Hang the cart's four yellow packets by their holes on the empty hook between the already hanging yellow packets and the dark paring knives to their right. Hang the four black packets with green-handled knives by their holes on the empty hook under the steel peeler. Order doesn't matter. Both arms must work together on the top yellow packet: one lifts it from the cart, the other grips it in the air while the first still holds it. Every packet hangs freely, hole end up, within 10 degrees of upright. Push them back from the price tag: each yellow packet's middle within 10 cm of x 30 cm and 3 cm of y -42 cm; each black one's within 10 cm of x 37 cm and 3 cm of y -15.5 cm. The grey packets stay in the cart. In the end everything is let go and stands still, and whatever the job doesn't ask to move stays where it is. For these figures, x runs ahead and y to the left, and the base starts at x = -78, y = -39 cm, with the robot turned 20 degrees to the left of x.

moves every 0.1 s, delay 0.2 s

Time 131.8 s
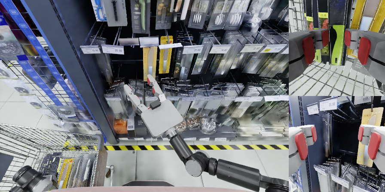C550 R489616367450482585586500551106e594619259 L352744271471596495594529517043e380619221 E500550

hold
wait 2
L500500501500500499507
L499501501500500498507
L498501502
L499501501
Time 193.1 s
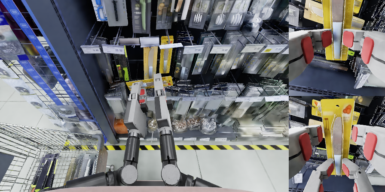C550 R516623375498504600523597496075e570617243 L492630376507501600525597497018e431615251 E500550

hold
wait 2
R500500501500500500491
R500500502500500500491
R500500502500500500507
R500500502e503500507
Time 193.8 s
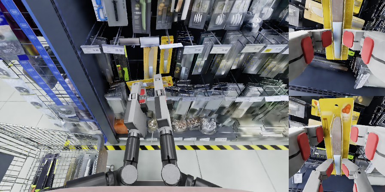C550 R516623375498504600523597496061e570617244 L492629376507501600525597497018e431615251 E500550

Re504500507
hold
hold
hold
R499500500500500500505
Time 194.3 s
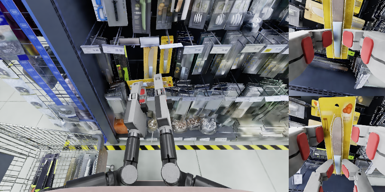C550 R516623376498504600523597496062e571617245 L492629376507501600525597497018e431615251 E500550

hold
hold
hold
hold
L499500499500500500535
L500500499500501500535
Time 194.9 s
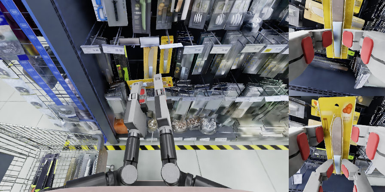C550 R516623376498504600523597496062e571617245 L492630376507501600525597497018e431615251 E500550

L500500499500500500510
L499500497
L500500493
L500501490
L491502485499499496500
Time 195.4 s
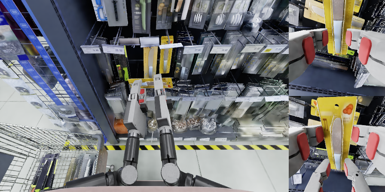C550 R516624376498504600523597496062e571617246 L491630375506501600525597497049e431616250 E500550

L483504480497498491500
L474508481494496485500
L466508485492494480500
R501498502500499497500 L465510486492494478500
R502497504500498494500 L464508486492493478500
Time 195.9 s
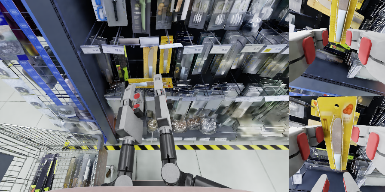C550 R516624376498504600523597496062e571617246 L483631367502506600542591493049e427619239 E500550

R504495508501496489500 L463508485492493479500e493502467
R505493511501494484500 L464510484492493479500
R507491513502494481500 L459512478493490480540
R507491513502494480500e522505507 L455513473494488480540
R507491513502493480500 L453515469494486481528
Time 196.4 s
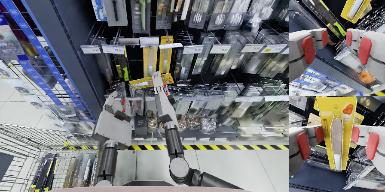C550 R517621380491504600543590500062e577619246 L463636359494522597575565490065e422621223 E500550

R507492514502493480500 L452515467494485481516
R506491514502493480500 L452514468494485481506
R507490513501494481500 L452515467494485482500e500488466
R508490513501494480500 L452517466494485482500e500486467
R507490513501494480500 L449520465493484482500
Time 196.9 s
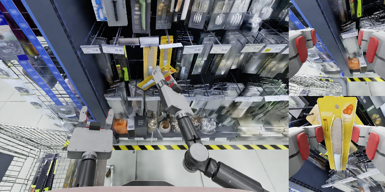C550 R520617387480507598574567510062e587621250 L436644343478538590594533509106e420618207 E500550

R507490511499497482500 L449524464493483484500
R506490509498499482500e491495512 L449530461493482486500
R505489506497500483500e485493512 L453537460492482490500
R505487505497502485500 L456541461491482493500
R504487505497502485500 L459544463491483495500
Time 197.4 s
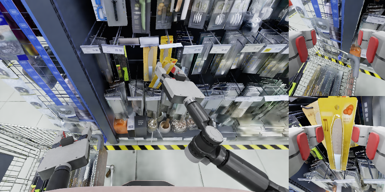C550 R525612393479518596594531515062e587618258 L407660321464559572591506541106e420612194 E500550

R505488505497503484500 L460546464490484496500
R504488508498502486500 L454546468489489496500e482509507
R503489512498502489500 L450544473489493495500e467513507
R501494513499501494500 L445539484489501493500
R499496513 L440536490489506492500
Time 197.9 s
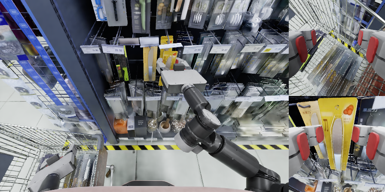C550 R529606396490527596599507509062e579612265 L386684304455574550580508559106e415612195 E500550

R501499509 L435533495488510490500
R501500506 L430526502489514489500
R500500503 L430526505489516488500e393471524
L423525506488517488500e393457536
Re504498505 L435515508491513490500e417459535
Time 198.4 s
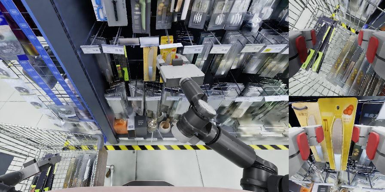C550 R529605401491528596600504508062e578609269 L358705298476590536589506544106e382613201 E500550

Re504498505 L447505512495508493500e442465532
L472499510499504497500e471481518
L494497505
L502498502
L502498502
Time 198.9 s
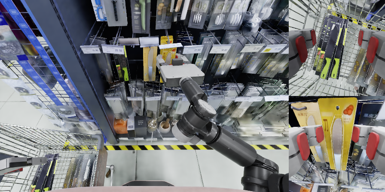C550 R529605401491528596600504508062e578608270 L335712300491595528596501529106e354600213 E500550

L503498503
L502499503
L501499502
hold
hold
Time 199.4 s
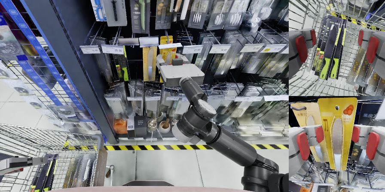C550 R529605401491528596600504508062e579608270 L336711301491595529596500529106e354600213 E500550

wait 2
R499500501
R499500503
R499500506
R498500508
R499500507
R500500507
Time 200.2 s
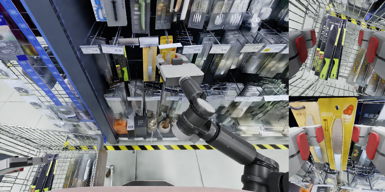C550 R529605403491528596600504508062e579607271 L336711301491595529596500529106e354600213 E500550

R500500505
R500501503
hold
Re503498504
Re503498504
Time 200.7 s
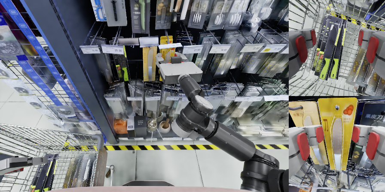C550 R529606405491528596600504508062e579606273 L336711301491595529596500529106e354600213 E500550

hold
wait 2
R500500501
R500501503
R501503507498499500500
R501505509497498499500
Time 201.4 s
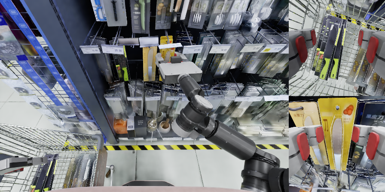C550 R528606405491528596600504508062e579606274 L336711301491595529596500529106e354600213 E500550

R500503510500498500500
R501501510
R501502506501500500535
R500500502501500500535
R500500500500500499510
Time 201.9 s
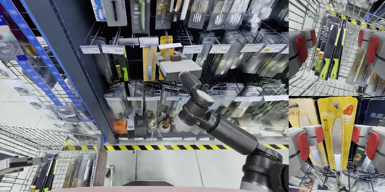C550 R528607410488528595599504511083e581604276 L336711301491595529596500529106e354600213 E500550

hold
hold
hold
hold
hold
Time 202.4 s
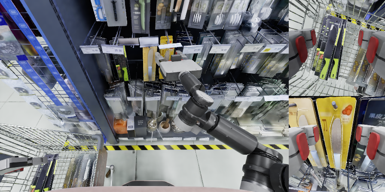C550 R529607410489528595599504510094e581605275 L336711301491595529596500529106e354600212 E500550

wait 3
R500497492504501500500
R501493484508502500500
R501493479509502499500
R501493478510503499500
R500497487508502499460
R499500497505501499460
R500502503503501500481e495502494
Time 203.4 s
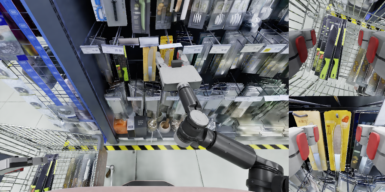C550 R529602402493513599600502507076e582610269 L336711301491595529596500529106e354600213 E500550

R500501505502501500485e493501495
R501502510501501500514
R500501514502501500500
R501501516503501499500
R500501517503501499500
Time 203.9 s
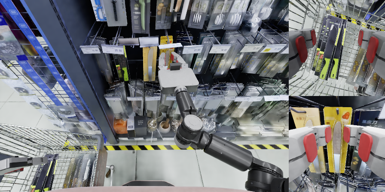C550 R529604405495508600600501505036e582611268 L336711301491595529596500529106e354600213 E500550

R500501517503501500500
R499500516503501500500
R500500511
R500499508
R500500504
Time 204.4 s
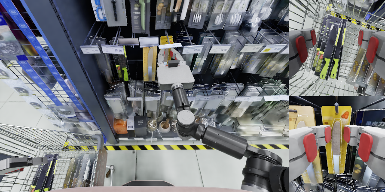C550 R529605413497503600600500503037e581605274 L336711301491595529596500529106e354600212 E500550

hold
hold
hold
hold
hold
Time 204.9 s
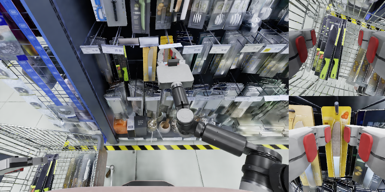C550 R529604415497503600600500503037e580604276 L336711301491595529596500529106e354600212 E500550

hold
hold
hold
hold
hold
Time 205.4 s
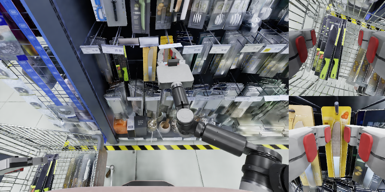C550 R529604415497503600600500503037e580604276 L336711301491595529596500529106e354600212 E500550

hold
hold
hold
hold
hold
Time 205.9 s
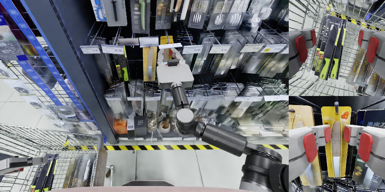C550 R529604415497503600600500503037e580604276 L336711301491595529596500529106e354600212 E500550

hold
hold
hold
hold
hold
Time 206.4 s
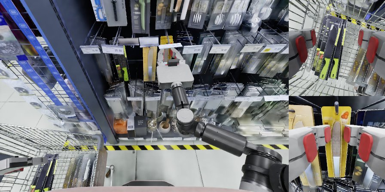C550 R529604415497503600600500503037e580604276 L336711301491595529596500529106e354600212 E500550

hold
hold
hold
hold
hold
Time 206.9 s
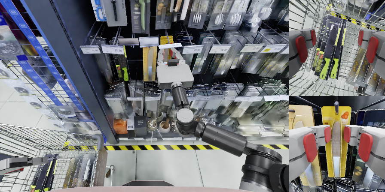C550 R529604415497503600600500503037e580604276 L336711301491595529596500529106e354600213 E500550

hold
hold
hold
hold
hold
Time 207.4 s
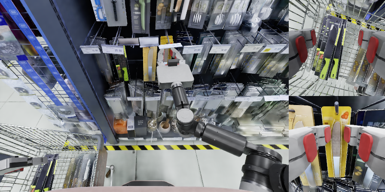C550 R529604415497503600600500503037e580604276 L336711301491595529596500529106e354600213 E500550

hold
hold
hold
hold
hold
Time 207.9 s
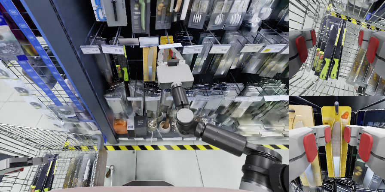C550 R529604415497503600600500503037e580604276 L336711301491595529596500529106e354600213 E500550

hold
hold
hold
hold
R500500493501499500500 L500503496499500500460
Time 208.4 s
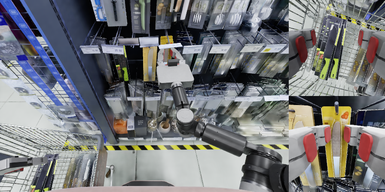C550 R529604415497503600600500503037e581605275 L336711301491595529596500529106e354600213 E500550

R500501486 L499505493498501500460
R501505470500499499500 L498510485496503499494
R502507457500498499500 L497515477494505498500
R502509450500497500500 L496518471492506498509
R502509448500497500500e510527452 L495521468491506498500
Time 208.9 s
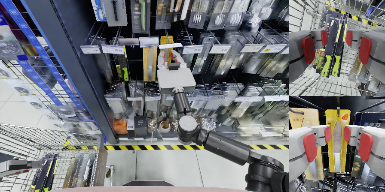C550 R529605403494501600600499506037e584611267 L336716294494597524597500524061e352598214 E500550

R488511454502494501500e509521456 L495522467491506498500
R476514460503491502500 L495521467491506498500
R465514470504488501540 L495522468492506498500
R457513478505485501540 L495523468492506498500
R456513480506485501540e510500501 L497525476493505499500
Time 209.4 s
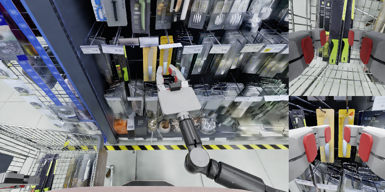C550 R519610380480496598598501520063e591621252 L333728276500600507599500512061e348595219 E500550

R457512480507486501530e503499503 L498526485496503499500
R460511482506487501511 L499522494
R461512483505487501500 L501519497
R471506488504491501500 L500513499
R483503493503495500500e492499501 L500508500
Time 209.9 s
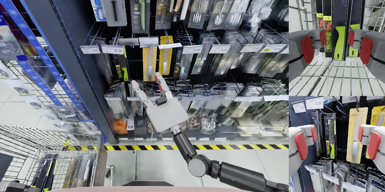C550 R497616370457485589590501544106e595620255 L331740268501600500600499507061e348598225 E500550

R493503497e495502495 L500503501
hold
hold
hold
hold
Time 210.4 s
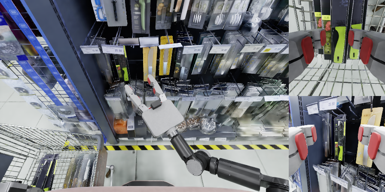C550 R491617368451481585587499550106e594619258 L331743268501600500600499507061e349600227 E500550

hold
hold
hold
hold
hold
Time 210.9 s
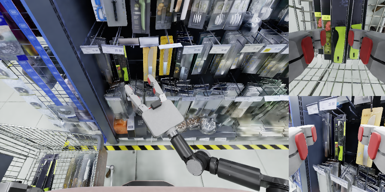C550 R491617368451481585587499550106e594619258 L331742268501600500600499507060e349600227 E500550

hold
hold
L500501500499501500500
L501502500499501499500
L501502501
